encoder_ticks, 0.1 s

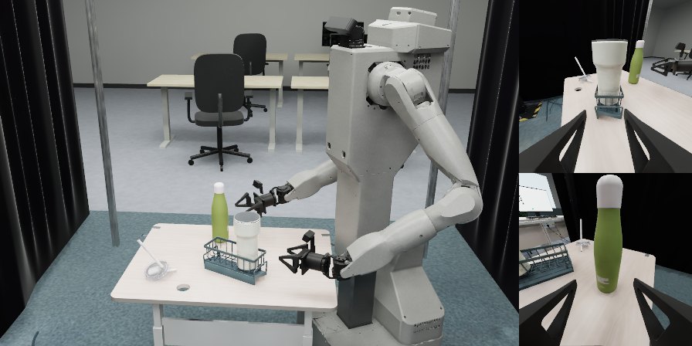R joints 29 -6 -1 99 -4 12 6, 454 -227 131, 98 14 -13, 14 -99 1, 89. L joints -18 40 -18 -90 31 -27 34, 430 224 142, 65 -76 -5, -76 -65 -1, 58. Camera 1021 1658 1012, -30 -89 -34, -95 32 0
2372,1982,2038,3177,1997,2182,2120,89,1843,2501,1845,1028,2402,1739,2432,58

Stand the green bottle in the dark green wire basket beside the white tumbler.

2372,1984,2032,3174,1988,2184,2121,90,1843,2501,1845,1028,2402,1739,2432,58
